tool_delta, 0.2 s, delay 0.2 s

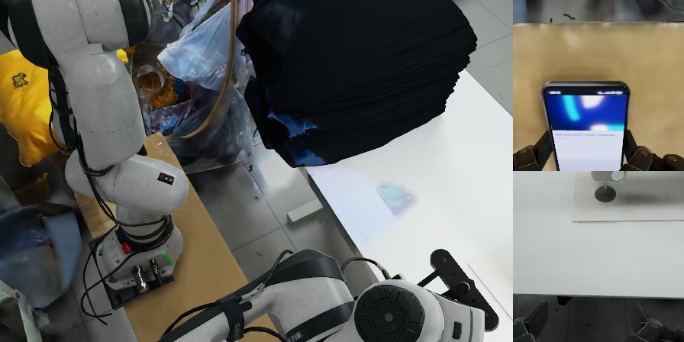R 285 812 220, 43 87 23, 46 1 -89, 89. L -374 1197 746, 14 96 -23, 87 0 50, 77. Camera 1218, 0 85 53, 100 0 0

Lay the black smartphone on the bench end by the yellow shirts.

L501500504500500500485
